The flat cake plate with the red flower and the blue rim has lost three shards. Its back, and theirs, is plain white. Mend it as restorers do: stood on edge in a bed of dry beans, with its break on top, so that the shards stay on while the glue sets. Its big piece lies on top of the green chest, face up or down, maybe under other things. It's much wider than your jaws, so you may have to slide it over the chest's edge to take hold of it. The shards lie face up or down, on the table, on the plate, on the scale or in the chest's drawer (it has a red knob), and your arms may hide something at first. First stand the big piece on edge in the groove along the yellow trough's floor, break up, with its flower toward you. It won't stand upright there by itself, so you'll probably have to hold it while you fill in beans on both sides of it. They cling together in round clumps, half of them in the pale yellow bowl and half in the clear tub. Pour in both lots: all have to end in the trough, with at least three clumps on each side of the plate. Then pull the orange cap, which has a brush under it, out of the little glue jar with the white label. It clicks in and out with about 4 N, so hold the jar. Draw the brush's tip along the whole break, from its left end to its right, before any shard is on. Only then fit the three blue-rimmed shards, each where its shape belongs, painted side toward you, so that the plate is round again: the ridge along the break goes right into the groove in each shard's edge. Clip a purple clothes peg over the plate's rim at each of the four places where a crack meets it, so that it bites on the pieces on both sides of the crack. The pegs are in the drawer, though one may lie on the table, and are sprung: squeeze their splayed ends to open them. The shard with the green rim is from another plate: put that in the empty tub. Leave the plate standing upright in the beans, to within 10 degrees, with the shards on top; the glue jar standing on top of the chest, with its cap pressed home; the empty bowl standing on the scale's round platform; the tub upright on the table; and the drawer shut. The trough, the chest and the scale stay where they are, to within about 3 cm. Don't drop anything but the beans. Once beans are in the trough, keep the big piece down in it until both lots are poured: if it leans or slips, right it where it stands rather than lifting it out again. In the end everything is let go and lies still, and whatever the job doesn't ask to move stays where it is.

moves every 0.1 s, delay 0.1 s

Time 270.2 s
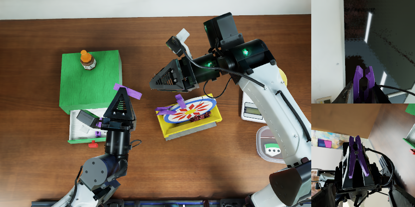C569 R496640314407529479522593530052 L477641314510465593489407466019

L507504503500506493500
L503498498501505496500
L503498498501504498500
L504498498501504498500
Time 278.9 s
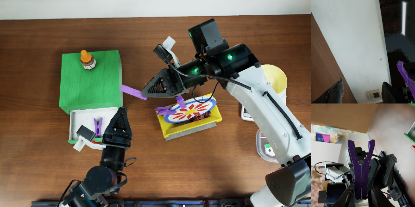C569 R491645311409533475525591532012 L472663306511498599532405494043

R566509525555496482500 L483516502486502539495
R570516523559490477500 L484512503485505537495
R572522522558482473500 L485514503482507534500
R575527521554476469500 L487516503480509532500
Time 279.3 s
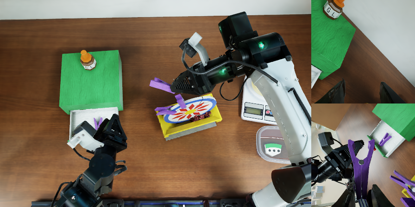C569 R510649317418556491538566564012 L463677306504526596572433515039

R577529521549469467500 L488520504477512529492
R578532521542464464500 L488522505475513527492
R576539522533459464500 L489522505474515523500
R576547522525457464500 L490523506474517520500
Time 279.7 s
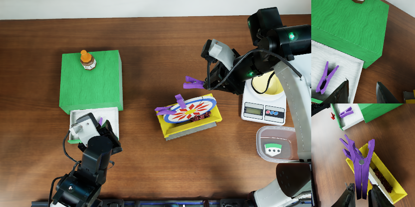C569 R532655323439579503529519594012 L456689305496556583591468526031

R574552519518455467500 L489523506473518515500
R573553515512454469500 L489524506473518511500
R554537508507465477500 L489524507473519506500
R535523503503476484500 L489524508474520503500
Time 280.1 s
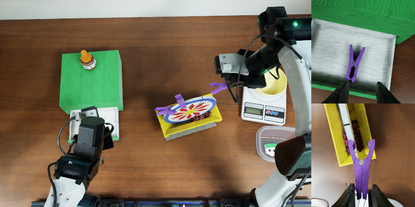C569 R552670329465594499491498600012 L449702304493581558598493521031

R517513498502487491500 L493522512482517500500
R507510496500493494500 L498519515489514498500
R500513493498497496500 L501512517497509498500
R496514492498499496500 L502505519501505498500
